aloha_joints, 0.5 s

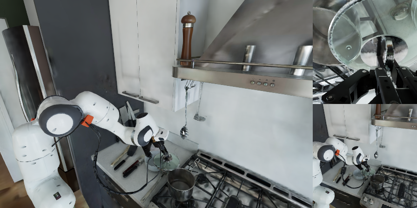R joints 11 0 -18 -135 -23 160 36, 599 -72 234, 40 -19 -90, 39 92 -2, 14. Camera 23 -592 889, 64 68 -36, 73 -68 0
[0.200, 0.005, -0.313, -2.358, -0.404, 2.793, 0.631, 0.16]

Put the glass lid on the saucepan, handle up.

[0.138, -0.007, -0.387, -2.373, -0.213, 2.860, 0.336, 0.00]
